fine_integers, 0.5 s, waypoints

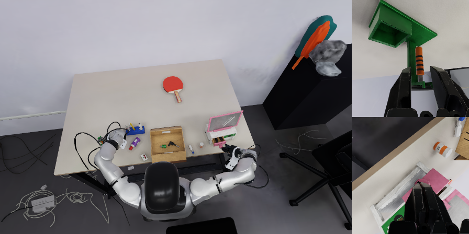R 258 -318 74, 54 46 -71, 15 78 61, 0. L 344 346 74, 20 62 -76, -95 31 1, 23. Camera -134 -40 1051, 54 -2 -84, -5 -100 -1
25849,-31826,7366,4314,24903,7997,0,34406,34642,7394,-14719,20416,5508,2321

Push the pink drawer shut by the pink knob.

27550,-31479,7583,4222,24807,8042,0,34457,34556,7455,-14775,20392,5409,2424
